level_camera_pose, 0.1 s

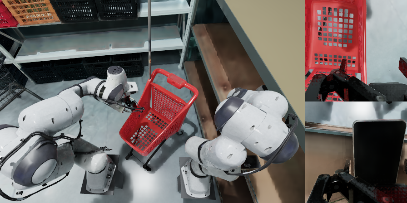R 522 973 455, -9 100 -1, -23 -1 97, 88. L -177 885 514, 0 100 0, -86 0 51, 87. Camera 1621, -1 85 53, 100 1 0
R631743364491600499477499597088 L456721378500600500414500551087

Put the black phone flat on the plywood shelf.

R630744364492600499477499597088 L456721378500600500414500551088
